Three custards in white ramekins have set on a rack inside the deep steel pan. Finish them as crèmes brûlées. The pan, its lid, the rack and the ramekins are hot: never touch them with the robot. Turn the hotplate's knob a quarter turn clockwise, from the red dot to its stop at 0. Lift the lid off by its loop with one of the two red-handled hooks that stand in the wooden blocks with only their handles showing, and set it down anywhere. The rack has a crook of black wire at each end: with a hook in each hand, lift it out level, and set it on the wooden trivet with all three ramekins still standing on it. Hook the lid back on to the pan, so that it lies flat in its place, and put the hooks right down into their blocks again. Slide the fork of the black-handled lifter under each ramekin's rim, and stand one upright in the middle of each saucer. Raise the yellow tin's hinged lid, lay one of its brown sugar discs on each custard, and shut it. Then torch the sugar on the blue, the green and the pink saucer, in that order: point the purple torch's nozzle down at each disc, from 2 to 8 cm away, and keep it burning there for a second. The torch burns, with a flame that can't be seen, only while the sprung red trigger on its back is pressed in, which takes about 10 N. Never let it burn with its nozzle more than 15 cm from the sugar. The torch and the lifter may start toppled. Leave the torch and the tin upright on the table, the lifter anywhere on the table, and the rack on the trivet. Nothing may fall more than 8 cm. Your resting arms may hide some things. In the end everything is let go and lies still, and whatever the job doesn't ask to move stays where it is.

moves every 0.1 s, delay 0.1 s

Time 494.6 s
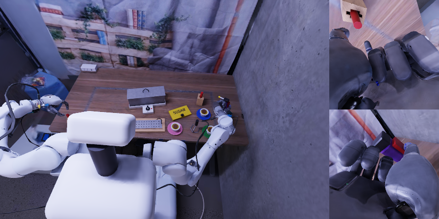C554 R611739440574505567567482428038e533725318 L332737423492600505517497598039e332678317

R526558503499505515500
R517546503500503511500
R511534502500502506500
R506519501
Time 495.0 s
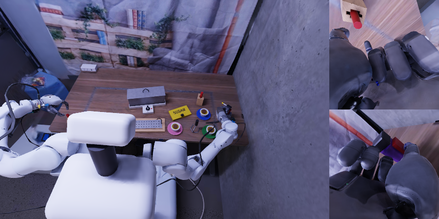C554 R619759441575519563565494424038e538723324 L332737423492600505517497598039e332678317

R502510501
R501503501500500500523
R501501500500500500523
R501500500500500500512
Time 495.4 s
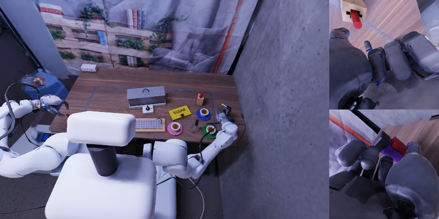C554 R620763441575520562564495424054e538722326 L332737423492600505517497598039e332678317

Re497500504
hold
hold
R500502499
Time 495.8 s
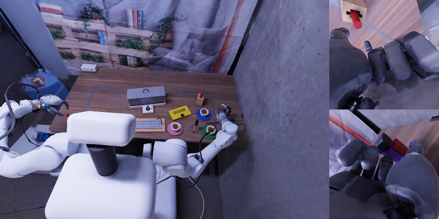C554 R620762442576520562564495424060e538722327 L332737423492600505517497598039e332678317

R499503499
R499503499
R500502499
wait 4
R496500496
R492498493
R483496486
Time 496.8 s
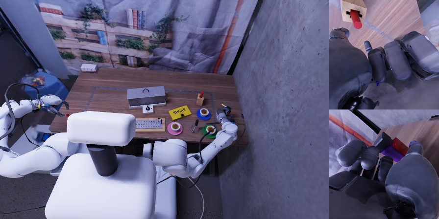C554 R620762441575520562564495424060e537723326 L332737423492600505517497598039e332678317

R477495480
R480496481
R486497485
R493498492
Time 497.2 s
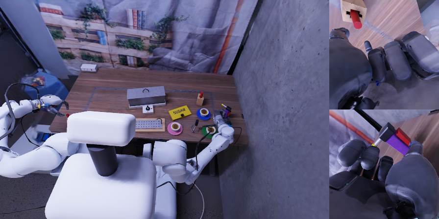C554 R612761435575520563565495424060e530726320 L332737423492600505517497598039e332678317

R497500497
hold
hold
hold
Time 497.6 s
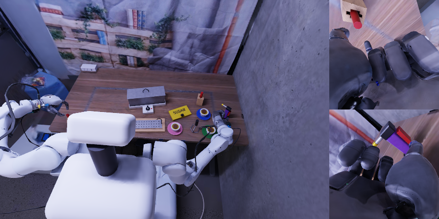C554 R611760434575520563564495424060e529726318 L332737423492600505517497598039e332678317

hold
hold
hold
hold
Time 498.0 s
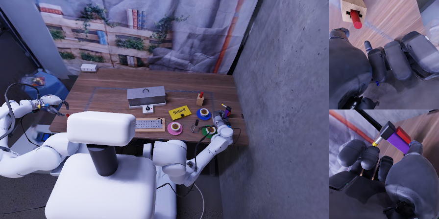C554 R611760434575520562564495424060e529726318 L332737423492600505517497598039e332678317

hold
hold
hold
hold
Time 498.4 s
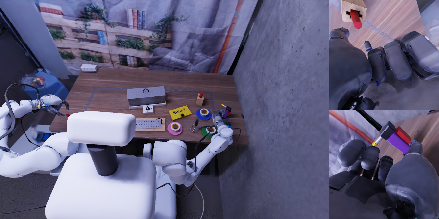C554 R611760434575520562564495424060e529726318 L332737423492600505517497598039e332678317

hold
hold
hold
hold
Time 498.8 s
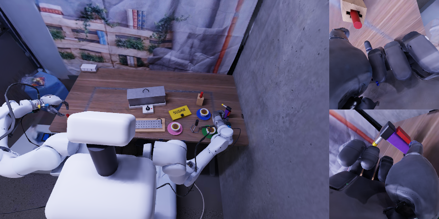C554 R611760434575520562564495424060e529726318 L332737423492600505517497598039e332678317

done
